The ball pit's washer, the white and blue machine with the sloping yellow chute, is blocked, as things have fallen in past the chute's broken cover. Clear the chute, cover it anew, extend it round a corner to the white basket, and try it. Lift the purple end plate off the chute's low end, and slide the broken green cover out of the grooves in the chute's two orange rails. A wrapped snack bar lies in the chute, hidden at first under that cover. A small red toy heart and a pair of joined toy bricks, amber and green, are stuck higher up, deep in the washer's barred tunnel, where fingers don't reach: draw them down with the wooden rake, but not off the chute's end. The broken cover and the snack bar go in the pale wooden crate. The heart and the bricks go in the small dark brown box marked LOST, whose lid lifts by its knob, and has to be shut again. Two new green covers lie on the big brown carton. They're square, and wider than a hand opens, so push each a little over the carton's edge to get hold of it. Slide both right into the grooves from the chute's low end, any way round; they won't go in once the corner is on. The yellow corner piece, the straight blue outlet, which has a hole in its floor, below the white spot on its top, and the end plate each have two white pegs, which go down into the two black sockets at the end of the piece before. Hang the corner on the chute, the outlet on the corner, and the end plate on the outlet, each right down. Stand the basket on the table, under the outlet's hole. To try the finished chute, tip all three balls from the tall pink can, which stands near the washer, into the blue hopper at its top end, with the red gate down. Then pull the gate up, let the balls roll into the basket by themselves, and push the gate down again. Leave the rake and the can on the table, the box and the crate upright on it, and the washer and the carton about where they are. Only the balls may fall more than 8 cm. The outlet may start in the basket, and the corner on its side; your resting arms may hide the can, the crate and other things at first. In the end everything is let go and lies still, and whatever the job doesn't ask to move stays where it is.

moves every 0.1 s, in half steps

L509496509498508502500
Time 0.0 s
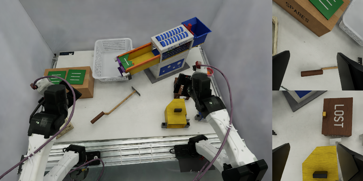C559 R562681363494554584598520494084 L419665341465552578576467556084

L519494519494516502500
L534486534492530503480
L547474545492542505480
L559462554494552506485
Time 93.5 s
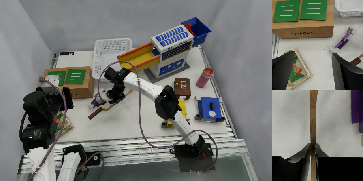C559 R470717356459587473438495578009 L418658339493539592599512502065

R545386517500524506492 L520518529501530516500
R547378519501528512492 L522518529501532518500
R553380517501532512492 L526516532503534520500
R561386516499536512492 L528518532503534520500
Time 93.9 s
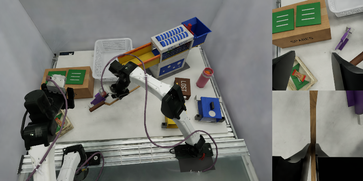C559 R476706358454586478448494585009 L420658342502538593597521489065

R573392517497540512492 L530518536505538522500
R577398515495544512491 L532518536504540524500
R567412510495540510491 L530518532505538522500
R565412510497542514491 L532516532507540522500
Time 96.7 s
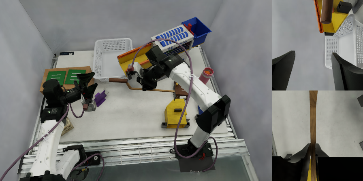C559 R508678357438579503507502600009 L454656358583512554500597477065

R504478506508504506491 L567518484539544514500
R502486504504502504491 L567522488533536510500
R498496504 L561520494526528508500
L550522495518520505500
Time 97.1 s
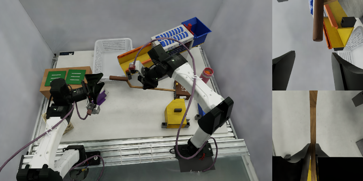C559 R509676358437577505508500600009 L463656357591508541493600495065

L542522499512514503500
L530524500506510502500
L524528504500506502500
L520530505
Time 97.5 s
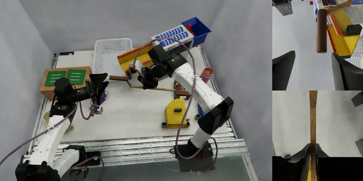C559 R509676358437577505508500600009 L468655356593506536492600503065

L522532507
L522532507494500500500
L517532509494498500500
L509534509492498499500
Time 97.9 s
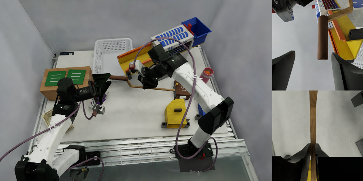C559 R509676358436577505508500600009 L471654356594505534492600506065

L506536506488496501500
L502536506488496501500
L502538506486498501500
L502538504486498501500
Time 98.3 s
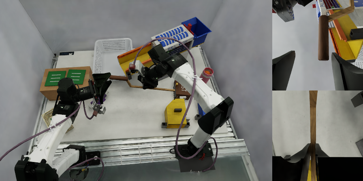C559 R509676358436577505508500600009 L471654357594505535492599507065

L502538504486498501500
L504538502486498501500
L504538504486498501500
L502538504486498501500
L502538504486498501500
L502538504486498501500
L504538504486498501500
L504538502486498501500
L502536502486498501500
L502532502488500501500
L502530502488500499500
L502530502488500499500
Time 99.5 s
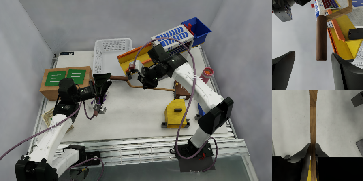C559 R509676358436577505508500600009 L471655357593505535492600506065

L502530502488500501500
L502526502490500501500
L502526500490500501500
L502524500490500501500
L502524500490498501500
L502524500490498501500
L502524500490498501500
L502524500490500501500
L515526509486500499500
L529528516482500499500
L527526516482498499500
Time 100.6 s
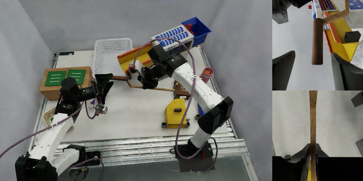C559 R509676358436577505508500600009 L474658358594507534492600501065

L527518522484496499500
L523504521488494499500
L523500523490496499500
L521496519492496499500
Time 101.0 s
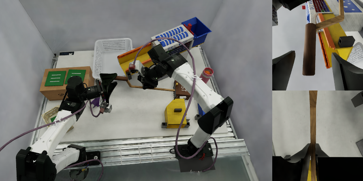C559 R509676358436577505508500600009 L477660360594510534492600495065

L515494517494496500500
L515494513
L517494513
L513496511
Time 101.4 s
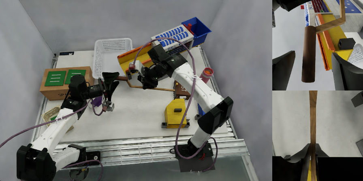C559 R509676358436577505508500600009 L480661362593511535491599493065

L513494513
L515490511
L513488509
L510488507
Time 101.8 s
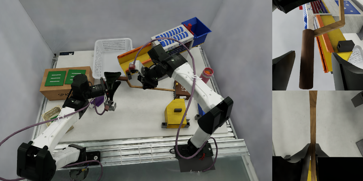C559 R509676358436577505508500600009 L481661362593511535491599492065

L504488506
L504488506
L502488506
L502488506
L504488506
L504488504
L504488504
L502488504
L502488504
L504488504
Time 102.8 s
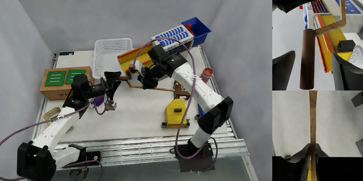C559 R509676358436577505508500600009 L482661363593511535491599492065

L504490504
L502494504
hold
hold
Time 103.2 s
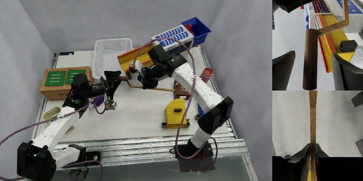C559 R509676358436577505508500600009 L482660363593511535492599492065

L502498502498500498460
L502500502498500498460
L502498500498500498460
L502498500500500500472
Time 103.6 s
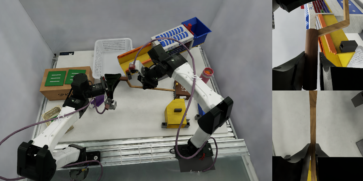C559 R509676358436577505508500600009 L482660363593510535492599492021

L500500500500500500477
L500500500500500500480
L502500500500500500480
R500498500500500500532 L502500500500500500480
R500498500500500500532
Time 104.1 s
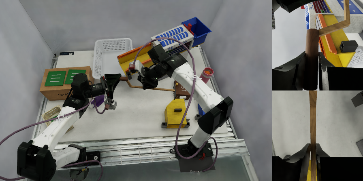C559 R509676358436577505508500600024 L482660363593510535492599492020

R514482499500500500528
R530464496
R546442495
R556422496
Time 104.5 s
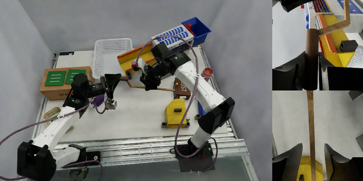C559 R512674359437577506511502599040 L482660363593510536492599492020

R562422506507508508500
R565434516511516513500
R549462511507514510500
R543462515513518517540
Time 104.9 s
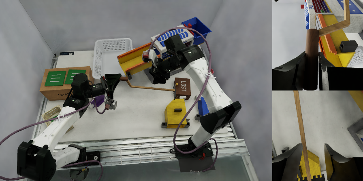C559 R522665364435574514520499598045 L482660363593510535492599492020

R535462522521522521540
R540464537524530528533
R541458551530534532506
R539454557536536534500
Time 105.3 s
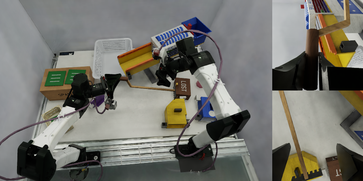C559 R530665368432567529535495594082 L482660363593510535492599492020

R534454558538534536500
R535456556540534537500
R537452556542532537500
R536452558544532537500
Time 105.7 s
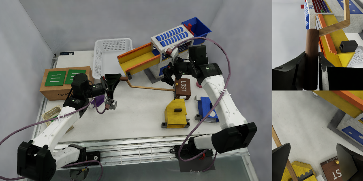C559 R537666374430552549553491584082 L482660363593510535492599492020

R536450558546532535500
R536452562548532535500
R538452565550530535500
R542452569552532535500
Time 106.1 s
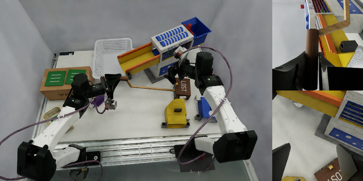C559 R544668381434535566567489573082 L482660363593510535492599492020

R544452571554532535500
R546448569554532535500
R550444567556532536500
R556440560558534536500
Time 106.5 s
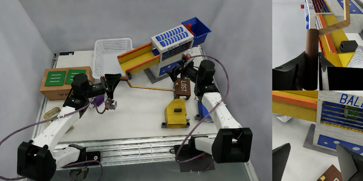C559 R550670389440513578578489562082 L482660363593510535492599492020

R559446554556534538500
R556452540550530535500
R552446527548528533500
R543438517542524527500
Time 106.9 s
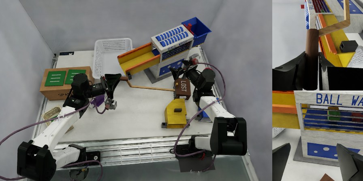C559 R556672394448494585586493551082 L482660363593510535492599492020

R536438508539520522500
R526442506529516516500 L492490503496494498490
R522454505521512509500 L485480509492486496490
R518464505516512507500 L465464520486480493490
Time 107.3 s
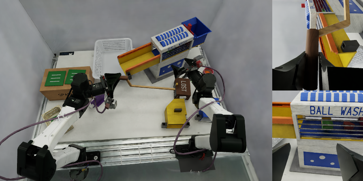C559 R558667394452482586588493548082 L481658364592509537494599491020

R516474505512510505500 L446452529482476493490
R516480507508510504500 L444456527482478493490
R516484507506510504500 L432466536488474493490
R516486507506510504500 L429482542492474496490
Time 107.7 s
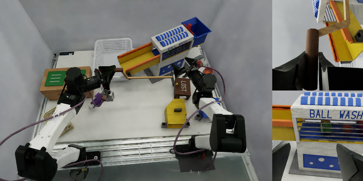C559 R558666394452480585588493547082 L475650369589507546499599487020

R516488507506510504500 L429490546496474498490
R516486507506510504500 L422484553504468496490
R516488507504510504500 L420482559508464497490
R516488507504510504500 L435488548508468497490
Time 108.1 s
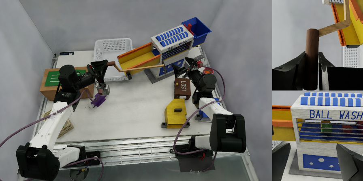C559 R558666394452479585588493547082 L466647376582505558502599489020

R516488507504510504500 L433486544512468497490
R516488507504510504500 L437484538514468497490
R516488507504510504500 L436486536516468497490
R516488507504510504500 L448498529510476499490
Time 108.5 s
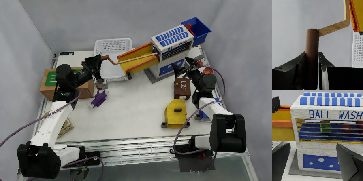C559 R558666394453479586588493547082 L459643381574499567504600497020

R514488505504510502500 L452512525506478498490
R510490505504506502500 L455524521504480498490
R506492502 L455528519502480498490
R502492500 L457532519502480498490
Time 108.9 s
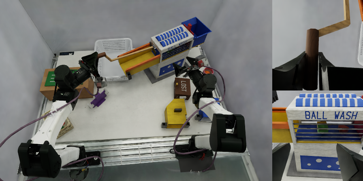C559 R560665395456478587590494544082 L455642384569495572505600502020

R502494500 L463530516500484498490
R500494500 L469534512500486498490
R500496500 L471538510498488498490
R500496500 L471542508498488500490
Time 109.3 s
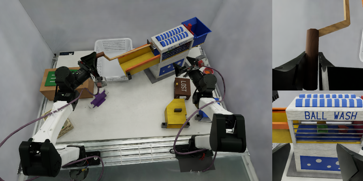C559 R560665395456478587590494544082 L453644385567493574506600504020

R500496500 L473542508496488500490
R500496500 L476538506496490500490
L478532507496492500490
L478530505496492500490
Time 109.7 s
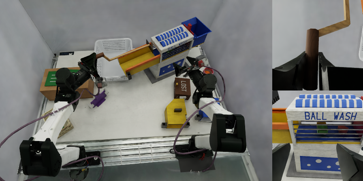C559 R560665395456477587590494544082 L453645385566492575506600505020

L480530505496492500490
L480530505496492500490
L480530505494492500490
L480530505494492500490
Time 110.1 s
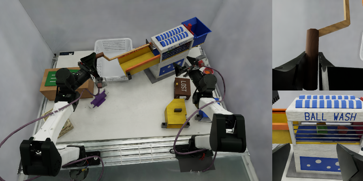C559 R560664395456477587590493544082 L452645385566492575506600505020

L480530505494494500490
L480530503494494500490
L482530503494494500490
L482530503494494500490
L482530503494494500490
L482530503494494500490
L484530503494494500490
L484530503494494502490
L484526503494494502490
L486520503496494500490
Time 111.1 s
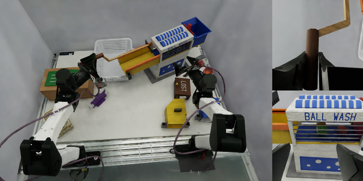C559 R560664395456477587590493544082 L452646385565493576506600504020

L486520503496494500490
L486520503496494500490
L486520501496496500490
L488520501
L488516501
L492510501
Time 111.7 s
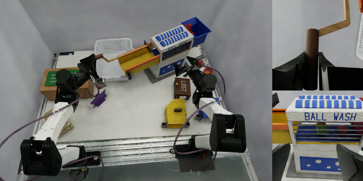C559 R560664395456477587590493544082 L451648386564493576506600503020

L494508502
L494508502
L494520504496498502490
L496530508494498502490
L497544510490498501490
L499554512488498501490
L503556512488500501490
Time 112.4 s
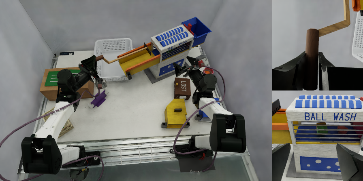C559 R560664395456477587590493544082 L451652387564497577506600499020

L507554512490500501490
L517546509496500500490
L528540508502500500490
L524526504
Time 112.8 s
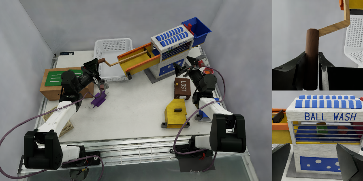C559 R560664395456477587590493544082 L452660389564499577506600496020

L526518504508500499490
L520510501510498499490
L520510501510498499490
L520510501508500499490
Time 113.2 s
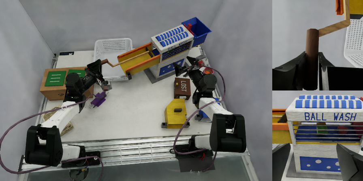C559 R560664395456477587590493544082 L455662390563497577507600499020

L520508499506500498490
L518508499506500498490
L520510499506500498490
L518512499
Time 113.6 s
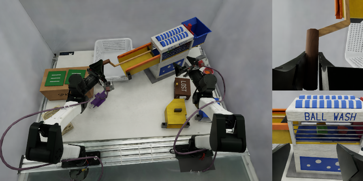C559 R560664395456477587590493544082 L457663390563495577507600501020

L512510499
L508506497
L506502496
L506502494
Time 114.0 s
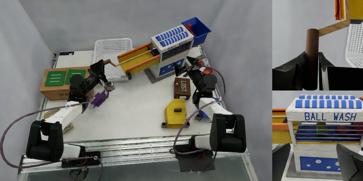C559 R560664395456477587590493544082 L458663390563493577507600503020

L506506494
L506506494
L506506494
L508506495
L506508494
L506506494
L506506494
L508506495
L506506496
L508506495
L508506495
L506506494
L506506494
L508506495
L508506495
L506506494
L506506494
L506506494
L508506495
L508506495
L506506496
L504504496
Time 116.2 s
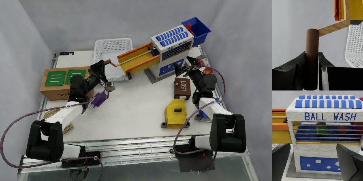C559 R560664395456477587590493544082 L458664390563493577507600502020

L504504496
L504504496
L510502499
L516500501
L520500501
L522498505
L520494507
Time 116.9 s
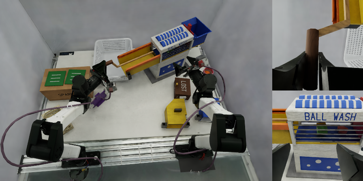C559 R560664395456477587590493544082 L461665390564494577507600501020

L517490509
L517484509
L517478511
L519472511
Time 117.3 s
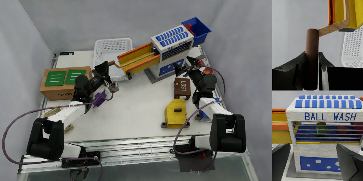C559 R560664395456477587590493544082 L463666390564495577507600500020

L519468513506498500490
L519468513
L517472513
L517474513
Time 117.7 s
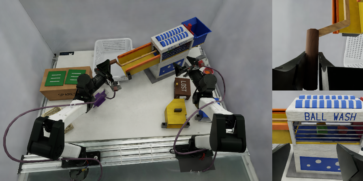C559 R560664395456477587590493544082 L466664391563494577508600502020

L515476513
L515474513504500500490
L515474513
L517472513
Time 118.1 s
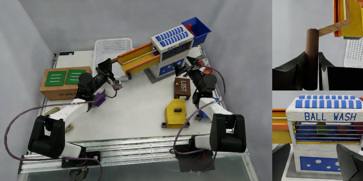C559 R560664395456477587590493544082 L468663392563493577508600502020

L519470513
L519468513
L517470513
L513474511502498500490
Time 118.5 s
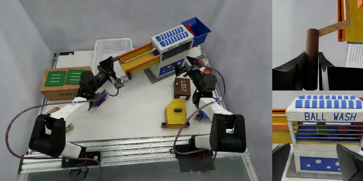C559 R560664395456477587590493544082 L470661393564493577508600503020

L515474511
L515474511
L517472513502500498490
L517472513
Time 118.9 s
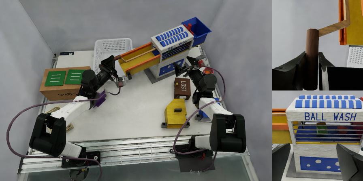C559 R560664395456477587590493544082 L472659394563493577509600502020

L517470513
L519468511
L515466511
L517468511
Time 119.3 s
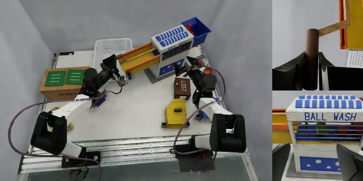C559 R560664395456477587590493544082 L474659395563493577509600502020

L517468511
L521468511506500498490
L521470511506500498490
L521470511506500498490
